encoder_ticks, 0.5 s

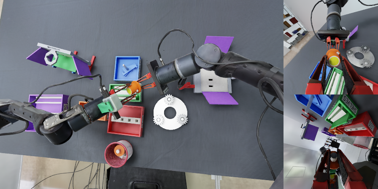R joints 20 135 -83 51 -48 72, 399 -103 164, -21 89 -41, -86 -37 -35, 15. L joints -12 154 -46 84 59 -39, 376 -75 193, 51 -76 -41, -85 -38 -36, 31. Camera 297 -210 676, 13 19 -97, 1 -98 -19
2281,3588,1101,2629,1504,2863,15,1906,3801,1519,3000,2723,1606,31

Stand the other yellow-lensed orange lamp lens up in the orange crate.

2281,3588,1100,2630,1503,2862,30,1907,3802,1519,3000,2723,1606,0
